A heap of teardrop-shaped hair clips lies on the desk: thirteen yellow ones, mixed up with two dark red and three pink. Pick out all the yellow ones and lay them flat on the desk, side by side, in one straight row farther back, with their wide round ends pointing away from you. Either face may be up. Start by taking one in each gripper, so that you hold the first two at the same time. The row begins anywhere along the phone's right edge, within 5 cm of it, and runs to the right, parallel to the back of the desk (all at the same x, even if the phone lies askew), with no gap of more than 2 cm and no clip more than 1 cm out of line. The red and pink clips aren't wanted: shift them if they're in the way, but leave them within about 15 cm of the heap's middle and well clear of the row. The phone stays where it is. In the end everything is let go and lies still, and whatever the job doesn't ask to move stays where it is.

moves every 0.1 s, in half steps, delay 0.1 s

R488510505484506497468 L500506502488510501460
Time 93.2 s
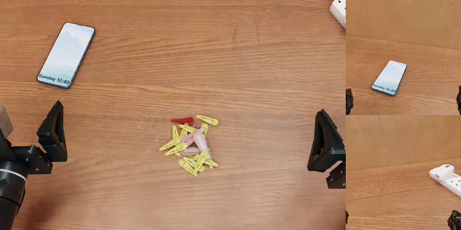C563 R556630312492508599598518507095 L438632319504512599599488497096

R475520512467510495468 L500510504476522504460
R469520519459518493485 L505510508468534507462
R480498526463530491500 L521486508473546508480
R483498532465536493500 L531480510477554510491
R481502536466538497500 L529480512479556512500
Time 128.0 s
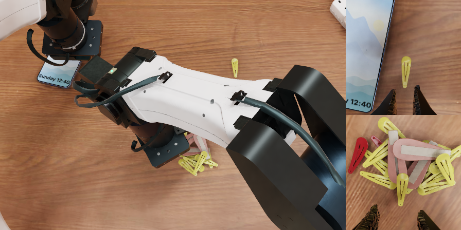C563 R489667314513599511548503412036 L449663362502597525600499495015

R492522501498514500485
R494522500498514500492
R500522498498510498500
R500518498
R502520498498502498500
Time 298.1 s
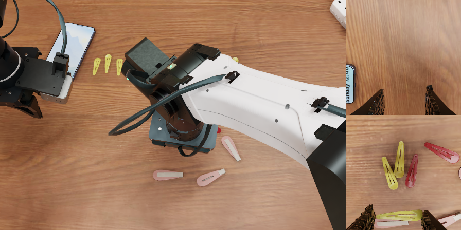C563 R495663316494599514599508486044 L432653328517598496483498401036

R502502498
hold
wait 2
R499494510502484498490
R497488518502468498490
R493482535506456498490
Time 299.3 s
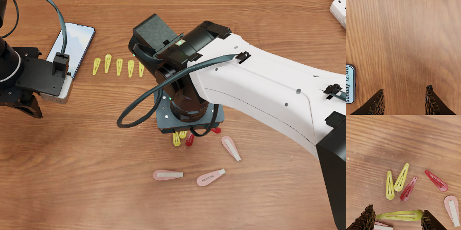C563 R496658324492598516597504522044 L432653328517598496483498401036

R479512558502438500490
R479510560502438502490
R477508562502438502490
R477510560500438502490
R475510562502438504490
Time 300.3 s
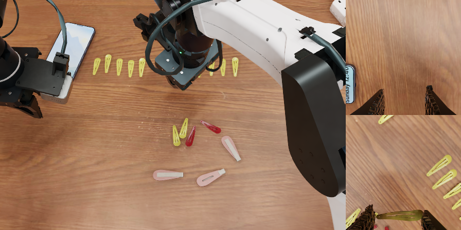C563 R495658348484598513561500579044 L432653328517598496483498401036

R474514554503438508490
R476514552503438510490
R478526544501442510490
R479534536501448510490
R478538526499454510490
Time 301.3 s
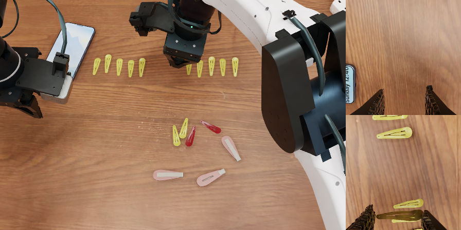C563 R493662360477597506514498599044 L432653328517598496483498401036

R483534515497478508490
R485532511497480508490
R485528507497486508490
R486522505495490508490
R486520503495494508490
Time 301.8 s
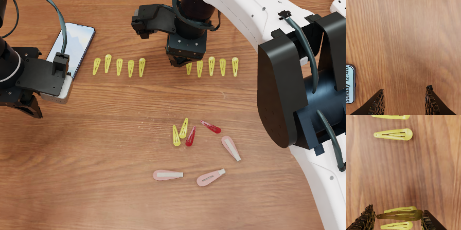C563 R493664362475597504505497600044 L432653328517598496483498401036

R486520503495496508490
R488520501495498506490
R488522501495498506490
R490518501495500506490
R494512500
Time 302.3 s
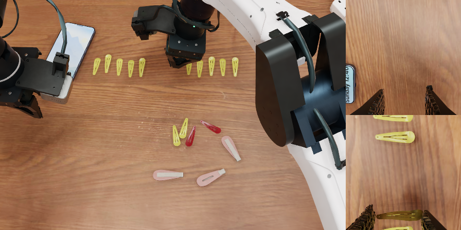C563 R492667362474596502503499600044 L432653328517598496483498401036

R494502502
R496496504
R496496504
hold
hold
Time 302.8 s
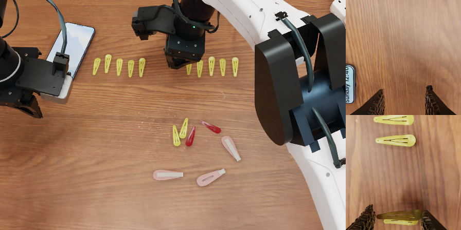C563 R491666362472596501503500600044 L432653328517598496483498401036

hold
R498512498
R498520498500504498490
R500520494
R505530486492504495490
R507534485492504495490
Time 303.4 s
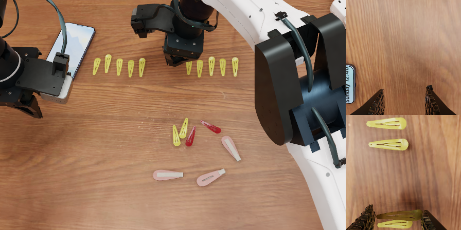C563 R490667364471595504504497600044 L432653328517598496483498401036

R505536486492504495490
R505532488494504495490
R505532488494502495490
R507536487492502495490
R507532485492502495490
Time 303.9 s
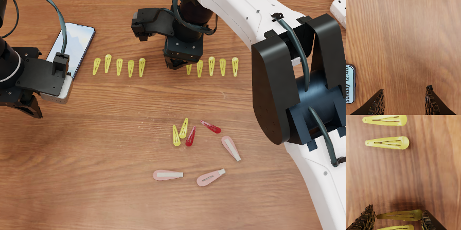C563 R491671364471596502504499600044 L432653328517598496483498401036

R505524488494502495490
R503512490
R505508492
R505508492
R503508492
R505508492
R505508494
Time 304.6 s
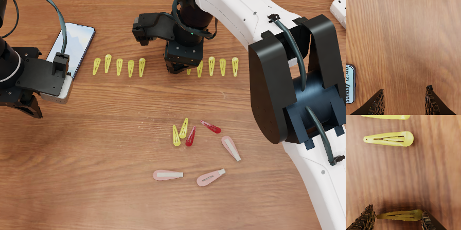C563 R491673363472596501505501600044 L432653328517598496483498401036

R507508493498502496514
R505506494498502498506
R503504494
hold
hold
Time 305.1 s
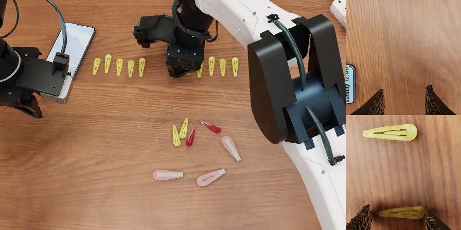C563 R492674362473596500506502600049 L432653328517598496483498401036

hold
hold
R498476504504500502500
R497456508508500503500
R495434508510500505500 L524506498500496500528
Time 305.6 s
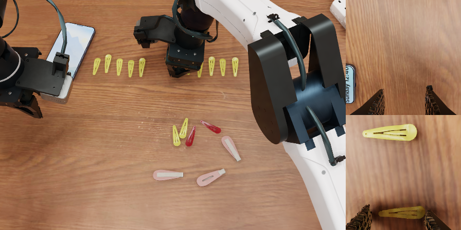C563 R492674362473596500506502600049 L432653328517598496483498401036

R495412510515500507500 L548510496502490502528
R501412510515504507500 L571516488500486502513
R508422505512510505500 L585518483500484504500
R510444501510510503500 L565512485500482504500
R522456496508518501500 L565514485498482504500
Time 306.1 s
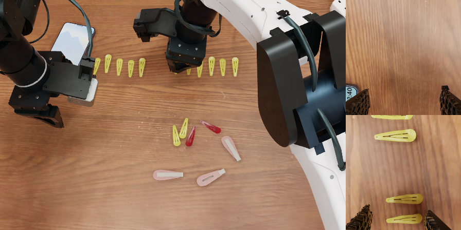C563 R493667361473596503509500600049 L445656328516599498488500401064

R535456491508524499500 L567516484498480504500
R541450489508528499500 L573518484498482504500
R553446492510530501486 L575516482498482506500
R561448489510532501486 L577516484498480506500
R563454485508532499494 L575518484498480506500
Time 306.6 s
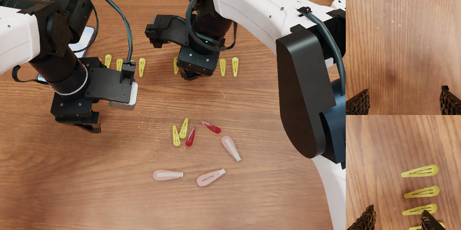C563 R502666354476597505524501597036 L461658326515599501495501400064

R567454482508532499500 L573518484497480506500
R569454480508532499500 L573518484495480508500
R570454478508532499500 L573516488497480508500
R571452480508532499500 L572514498500480506500
R572454478508530499500 L569514506504480506500
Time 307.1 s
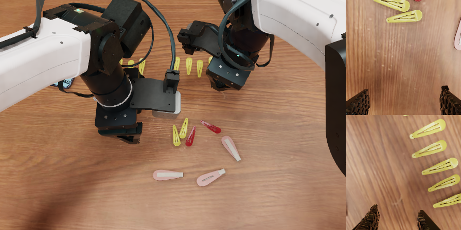C563 R517663345480598508544502590036 L476660322513599500503500400064

R574458478508530499500 L567518507502480506500
R551462492510522499500 L547516508502484506500
R550464492510522499500 L543520509502486506500
R555466487508524499500 L543526511504486506500
R570464476506528500500 L551534508504486504500
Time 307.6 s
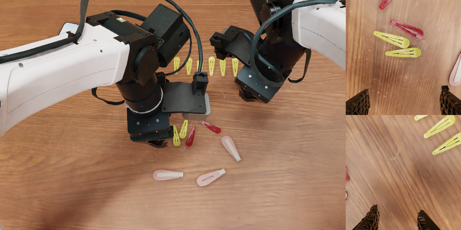C563 R529661337483598509558502581036 L486663321511599501511500401064

R552464494508520499500 L535526505502488504500
R551464490508520499500 L519514508502492504500
R558468479506524498500 L511504511504496504500
R568468472504526498500 L511502511
R566466477504528498500 L511504509
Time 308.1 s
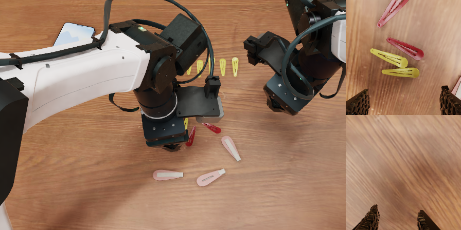C563 R542658331486598511571502570036 L490666321510600502516500401064

R559470481504526498500 L511504511
R551474482504524498500 L507504507
R541476487504520498500 L504502506
R533476491504518498500
R530476496504516498500
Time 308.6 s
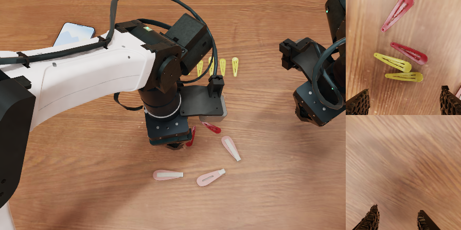C563 R551656326489599512581502558036 L491667322508600503516502401064

R526478496504516498500
R524478498506514498500
R520478498506512498500
R520478498504512498500
R522480498504512498500
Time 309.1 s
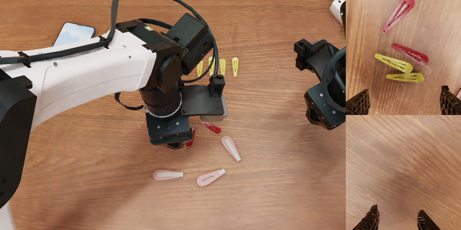C563 R555655323490599512586503551036 L491667322508600503516502401064

R518480501506510498500
R512480503506506498500
R508480505506502498500
R507482507506502498500
R507482507506500498500
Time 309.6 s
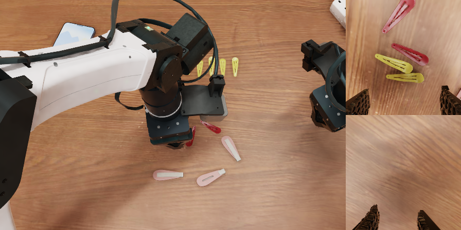C563 R556655323491599512588502548036 L491667322508600503516502401064

R507482507
R505482508
R503486510
R503488510
R501490510
R501490510
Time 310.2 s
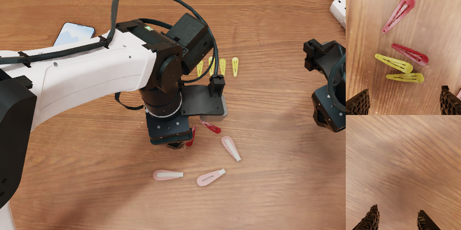C563 R557654322491599512588502547036 L491667322508600503516502401064

R499492510
R498494506
R500498504
hold
hold
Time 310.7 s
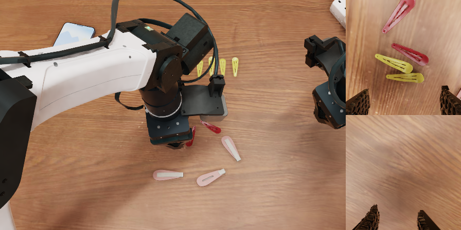C563 R557653323492599514588501547036 L491667322508600503516502401064

L506512503500500500493
L513520509500500500493
L513522507
L506520502496500502500
L500516498
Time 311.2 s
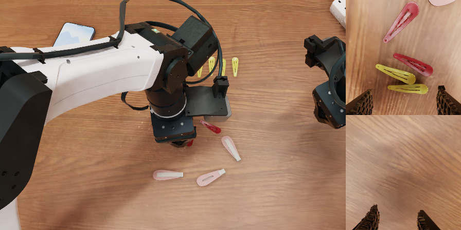C563 R557653323492599514588501548036 L493670323508600503515502401057

L498516496496500502500
L496512494
L496510494
L496504496
L496504496
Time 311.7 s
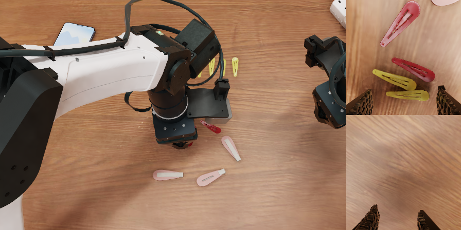C563 R557653323492599514588501548036 L493672323507600502515501401057

L496504496
L496504496
L496504496
L496510494496500502500
L493514493494500504500
L493518493494500504500
L496512494
L496504496
L498502496
L498502496
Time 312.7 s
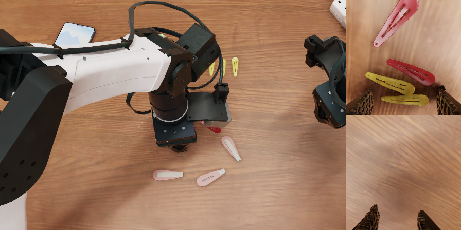C563 R557653323492599514588501548036 L492674323506600500515499401057

L498502496
L498502496
L498502496
L498502496
L498502496
L498502496
L498502496
L498502496
L498502498
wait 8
L498502498498498500480
L498502498498500500480
L500500498498500500490
L500500498498500500494
L500500498498500500494
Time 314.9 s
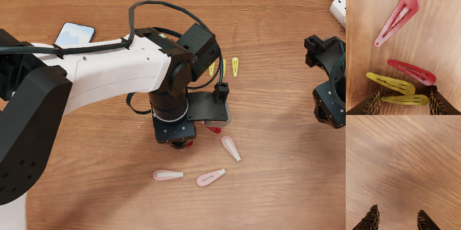C563 R557653323492599514588501548036 L492674323506600500515499401044

L500500498498500500494
L504478506504500496504
L511456511509500489500
L511434513515500487500
L513410515519500482500
L511416517519500484500
L511438515517500489500
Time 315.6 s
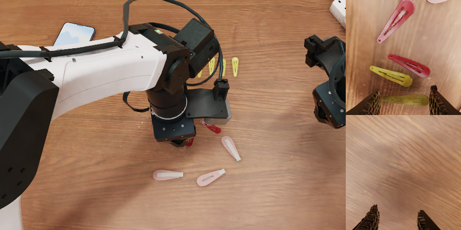C563 R557653323492599514588501548036 L493668323509600503515501401044

L507462511511500493500
L505468512509500493500
L505468512509498493500
L507468511509500493500
L505472510510500495500
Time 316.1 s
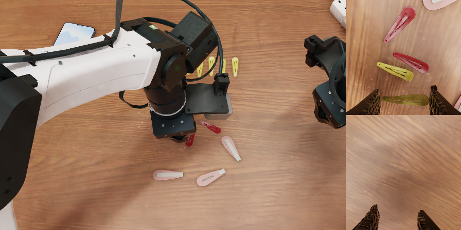C563 R557653323492599514588501548036 L493665323511599504515503401044

L503480508508500495500
L500490504
hold
hold
hold
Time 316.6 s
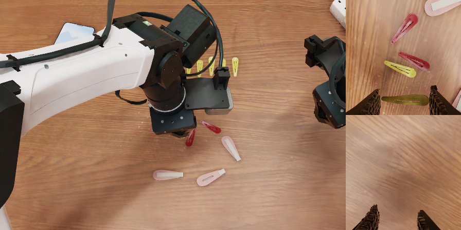C563 R557653323492599514588501548036 L494663324513599507515505401044

L498502502500500502490
L500502502500500502504
hold
L497494506500482502500
L495488512500466502500
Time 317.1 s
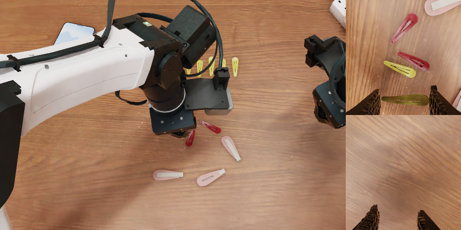C563 R557653323492599514588501548036 L494663324513599507516505401044

L493484517498452502500
L496476522500444500500
L501476532502442500500
L501480536504440500500
L497486538502438500500
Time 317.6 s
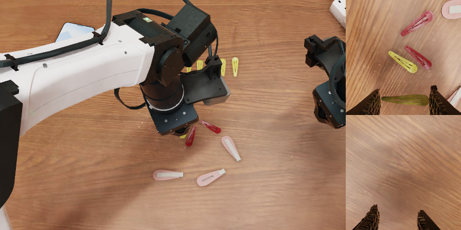C563 R557653323492599514588501548036 L493661325509599508544504410044

L493494539500436500500
L491500541498436500500
L489506539498436502500
L487510539496436502500
L487510539496436502500
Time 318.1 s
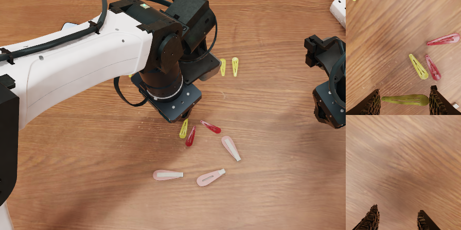C563 R557653323492599514588501548036 L492659330507599511573503432044

L487510543496436502500
L487510541496438502500
L487512541496438502500
L485510541498438502500
L485510543498436502500
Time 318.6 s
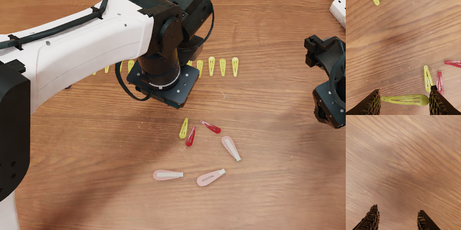C563 R557653323492599514588501548036 L490659336503599511593501463044

L485510543498436502500
L485512543498436502500
L484514543496438502500
L484514543496438502500
L484514545498438502500
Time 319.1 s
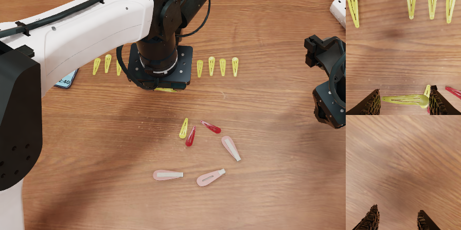C563 R557653323492599514588501548036 L488658342500600510600500499044

L484514543498438502500
L483514542498436502500
L481514542498436502500
L481514542498436502500
L483514542498438502500
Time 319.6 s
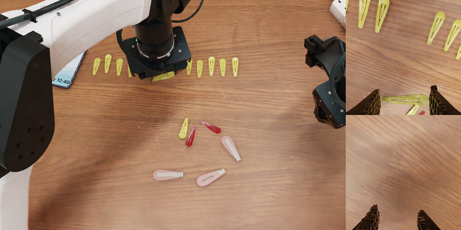C563 R557653323492599514588501548036 L486658348498600508593499535044

L483516540498438502500
L483518538498438502500
L483518538498438502500
L483518538498436502500
L483518536498436502500
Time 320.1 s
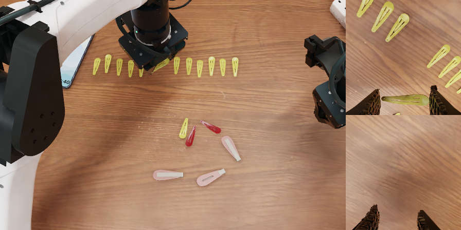C563 R557653323492599514588501548036 L484658354497600507575498566044

L483518534498436502500
L483518532498438502500
L483520532498438502500
L484520529498438502490
L484532527498440502504
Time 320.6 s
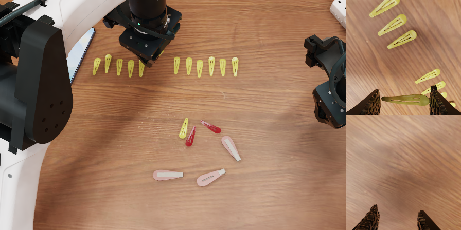C563 R557653323492599514588501548036 L482657359496600505546497589044

L486540523498444502500
L488544519496452502500
L489542517496460502500
L489538517498466502500
L491536517500470502500
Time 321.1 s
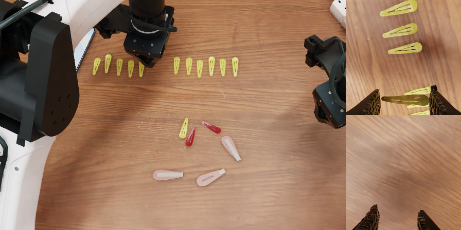C563 R557653323492599514588501548036 L481661361494600503520498598044

L491538517500472502500
L489542513496472502500
L489542507494478504500
L489536507494486504500
L491528507496492502500
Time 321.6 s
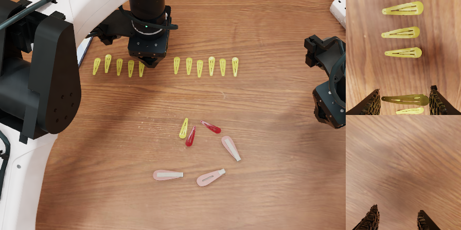C563 R557653323492599514588501548036 L480664362495600503507497600044

L493526509496494502500
L491526507496496502500
L493526507496496502500
L492520505
L497510506
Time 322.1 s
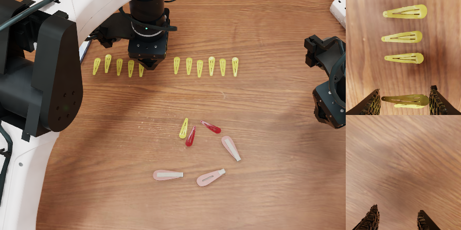C563 R557653323492599514588501548036 L479667363494600501505499600044

L500500506
L500498504
hold
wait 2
L498510500
L498518500498500502500
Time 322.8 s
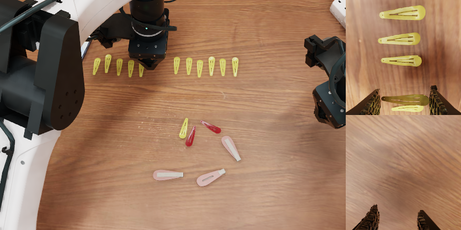C563 R557653323492599514588501548036 L479667364494600502505498600044

L496520498
L496524496
L496520498
L496520496496500502500
L493526491494500504500
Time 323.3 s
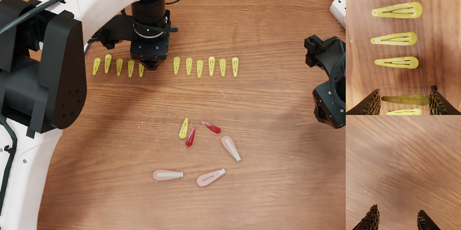C563 R557653323492599514588501548036 L480669365494600503505498600044

L493530491492500505500
L495526492494500504500
L496516494
L498508496
hold
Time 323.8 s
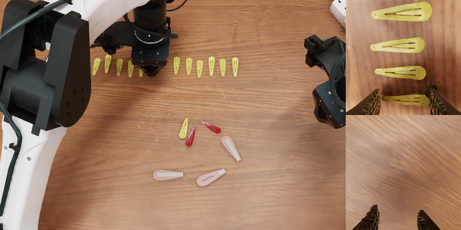C563 R557653323492599514588501548036 L479673364493600499505501600044

hold
hold
hold
hold
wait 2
L500502498500500500514
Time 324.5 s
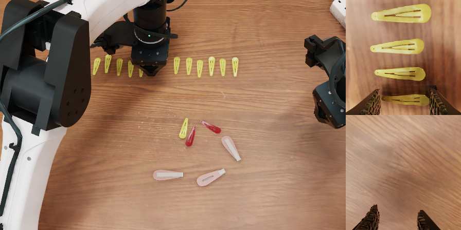C563 R557653323492599514588501548036 L479673364492600500505501600044

L500502498500500500506
hold
L500502496
L500502496
L500502496
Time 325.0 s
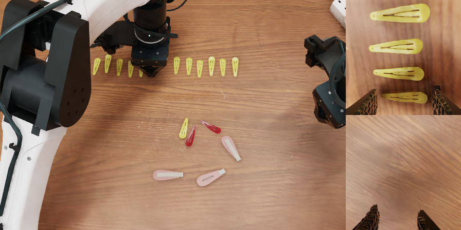C563 R557653323492599514588501548036 L479673364492600500505500600050

L500502496
L502478502504500498500
L505456510510500495500
L505434512514500495500
L505412512515500493500
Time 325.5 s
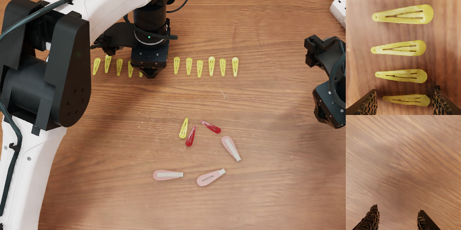C563 R557653323492599514588501548036 L479674364492600500505501600050

L505414510515508493500
L507426507513516493500
L506442500508532495500
L507452493504546498500
L509454489504556498515
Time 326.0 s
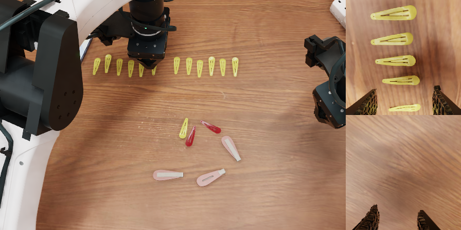C563 R557653323492599514588501548036 L479667364494600504514496599050

L511452487504560496515
L513452487504562496507
L515454487503564494500
L519458482503566494500
L523460482503566494500
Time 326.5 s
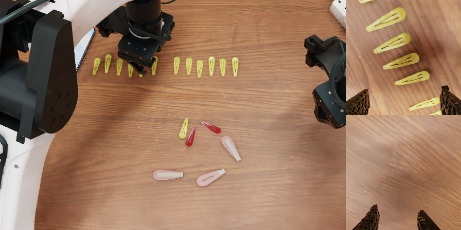C563 R557653323492599514588501548036 L478666361494600503546500589064

L527460482505568492500
L528460480505568492500
L528460478505568492500
L530460479505566492500
L530460477505566492500
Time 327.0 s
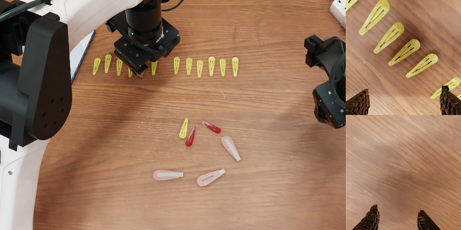C563 R557653323492599514588501548036 L480665357495600503575501566064

L528460478505566494500
L528460476505566494500
L528460478505566492500
L528462478505566492500
L528462478505566492500
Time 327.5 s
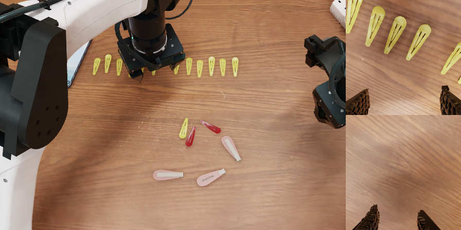C563 R557653323492599514588501548036 L482665352496600503594502535064

L530462475505566492500
L530462475505566492500
L530462475505566492500
L530464475505566492500
L530464473505566492500
